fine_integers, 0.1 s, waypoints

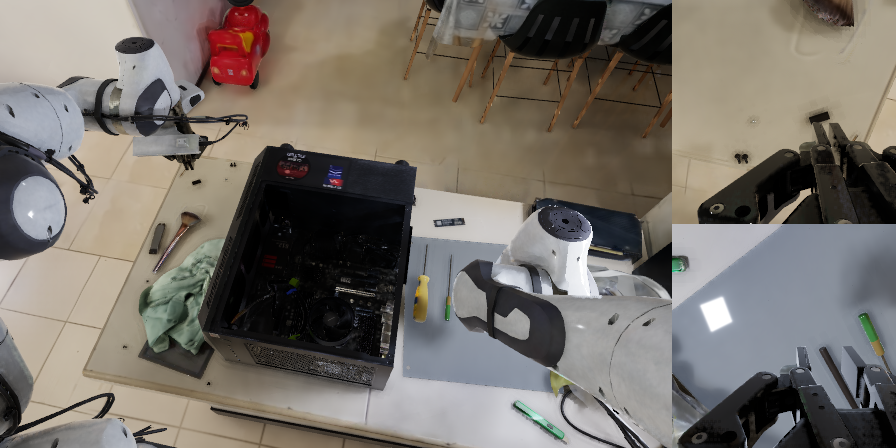R 411 -302 120, -2 1 -100, 48 88 0, 30. L 674 424 109, 0 0 -100, -28 96 0, 8. Camera 56 -62 966, 51 10 -85, 19 -98 0
41136,-30163,12027,-7791,-30196,-86,2997,67388,42434,10901,-4416,31069,45,822

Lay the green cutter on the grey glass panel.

38911,-32173,12585,-11303,-28971,-86,3520,67683,42784,10646,-1508,31345,40,1552
